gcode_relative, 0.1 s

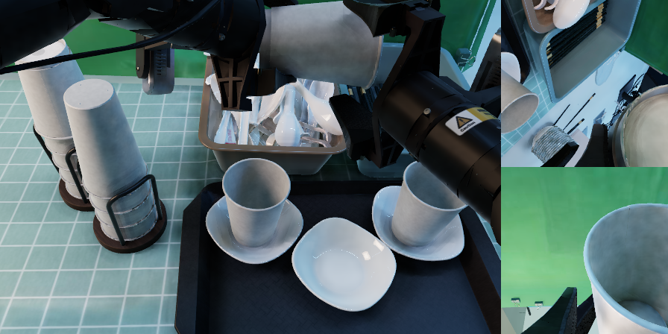R 357 -63 305, 91 42 -7, -6 -2 -100, 99. L 386 6 302, 58 -59 -56, 69 0 72, 66. Camera 13 39 526, 67 -1 -74, 0 -100 2

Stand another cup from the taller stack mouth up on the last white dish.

T1 G91 G1 X4.3 Y1.5 Z-1.0 A0.0 B0.0 C0.0 S99.8
T2 G91 G1 X0.0 Y0.0 Z0.0 A0.0 B0.0 C0.0 S63.9
